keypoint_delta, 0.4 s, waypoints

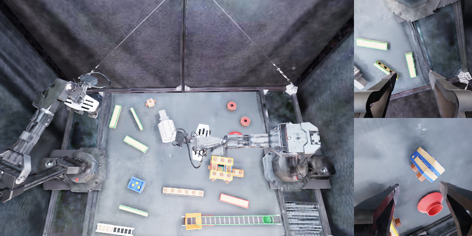R 105 971 299, 17 94 30, 20 -33 92, 58. L -385 820 377, 0 100 0, -94 0 34, 56. Camera 1056, -2 92 40, 100 2 0

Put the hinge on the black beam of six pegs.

R546499485405489533464493519 L500500500496500501504500498
